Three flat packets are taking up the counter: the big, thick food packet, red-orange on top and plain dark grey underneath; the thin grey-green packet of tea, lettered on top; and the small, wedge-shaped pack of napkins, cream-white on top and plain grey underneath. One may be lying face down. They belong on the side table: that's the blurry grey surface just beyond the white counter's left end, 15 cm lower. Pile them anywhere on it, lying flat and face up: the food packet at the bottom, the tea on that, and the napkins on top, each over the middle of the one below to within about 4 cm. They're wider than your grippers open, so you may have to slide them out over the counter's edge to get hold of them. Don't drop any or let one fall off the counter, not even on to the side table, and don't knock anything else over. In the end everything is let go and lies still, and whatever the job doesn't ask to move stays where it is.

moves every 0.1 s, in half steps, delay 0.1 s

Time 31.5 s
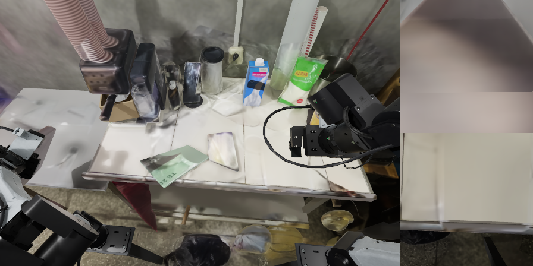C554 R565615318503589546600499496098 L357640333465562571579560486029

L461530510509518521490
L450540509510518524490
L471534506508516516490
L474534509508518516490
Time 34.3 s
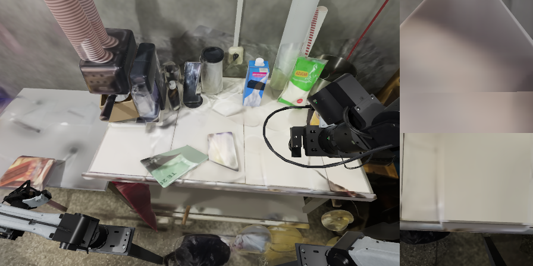C554 R565615318503589546600499496098 L309706336484517597507599484029

L505522503516522502490
L504518501513520499490
L507516500511518495490
L509512501510516492490
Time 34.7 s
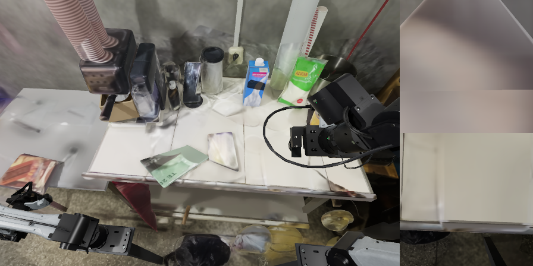C554 R565615318503589546600499496098 L308710336490511599500599489028

L512514501510514492490
L513514502509514491490
L512514501508514489490
L512512501506512487490
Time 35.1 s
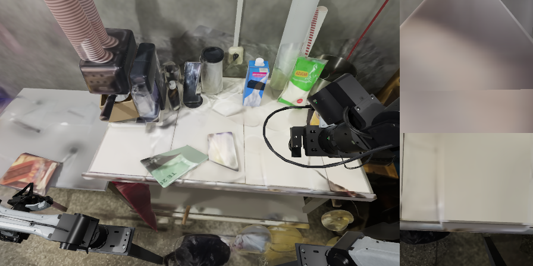C554 R565615318503589546600499496098 L307713336494507600496600493028

L513510502505510486490
L514508500504508488490
L516508502502508487490
L516508502502508487490
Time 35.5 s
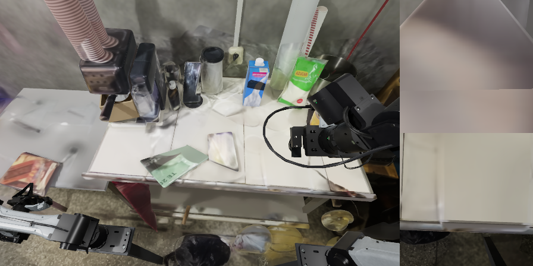C554 R565615318503589546600499496098 L307713336495506600496600494028

L516508502504506488490
L516508502504506488490
L516506502502506487490
L512504501501506488490
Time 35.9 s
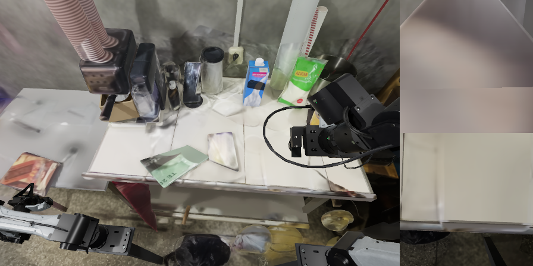C554 R565615318503589546600499496098 L307714336496505600497600495028

L512502501500504493490
L510502500500504493490
L509502501500502493490
L507502500500500493490
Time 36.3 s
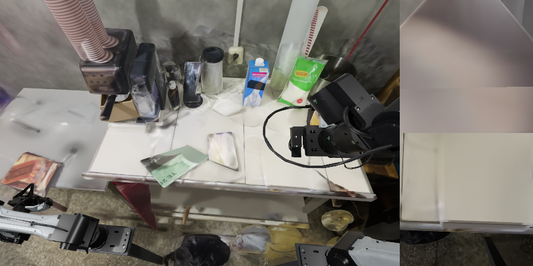C554 R565615318503589546600499496098 L307714336498504600497600495028

L506502499500500493490
L504504498500500493490
L504504498
L503502500
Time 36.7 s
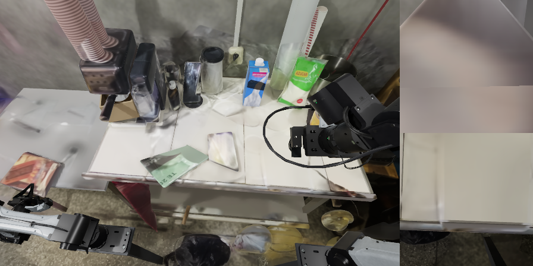C554 R565615318503589546600499496098 L308713336499504600499600496028

L504504501
hold
hold
hold
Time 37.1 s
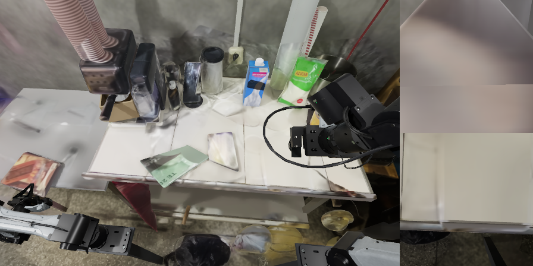C554 R565615318503589546600499496098 L308713336499504600500600496028

hold
L500504500498498499540
L500504500498498499540
L497500500499498504538
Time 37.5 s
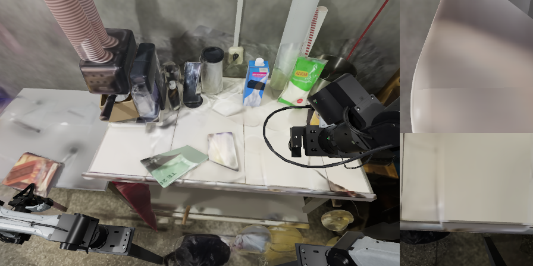C554 R565615318503589546600499496098 L310715336499505600506600495051

L482486502500498517509
L479486502500498517500
L480486503500498517500
L482486502500498514500
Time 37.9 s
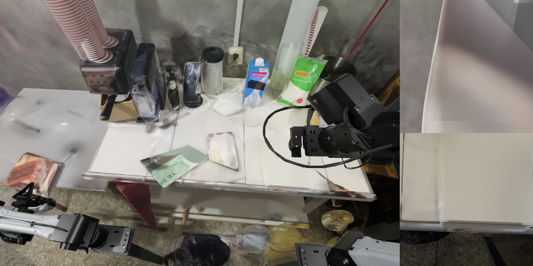C554 R565615318503589546600499496098 L310716336500505600507600495074

L484488501499498512500
L487490501500498507500
L487490501
L489490488500494503500
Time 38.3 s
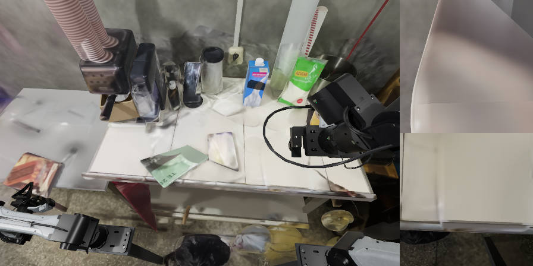C554 R565615318503589546600499496098 L310715336499505600503600495074

L492492473500490503500
L497496456500486497500
L501502440499482492500
L499500426500480493500
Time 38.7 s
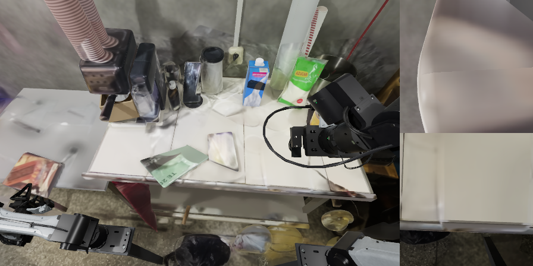C554 R565615318503589546600499496098 L309715333495505600500600495074

L496494422501480498500
L495472441501484498500
L498452462501490496500
L497434490
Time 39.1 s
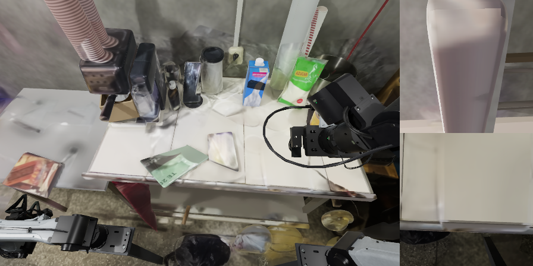C554 R565615318503589546600499496098 L309715322485505599501600495074

L495428504501500498500
L503454517
L512480525499500492500
L518496537498500489500
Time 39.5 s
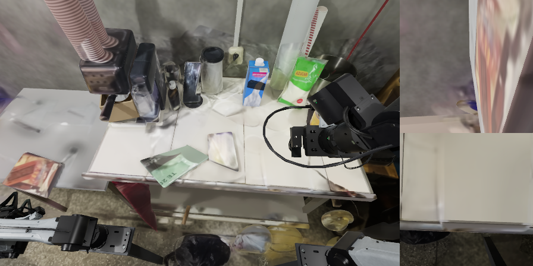C554 R565615318503589546600499496098 L307705322483504599498600495074

L518496547497500490500
L515492555497500493500
L516490558497498493500
L516490558497498493500
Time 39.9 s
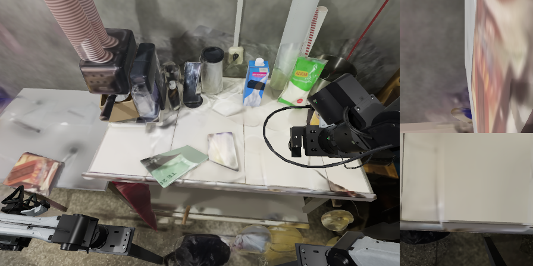C554 R565615318503589546600499496098 L309706329484506599500600494074

L517492556497498493500
L511492547499498494500
L510492541499498494500
L506494526499498492500
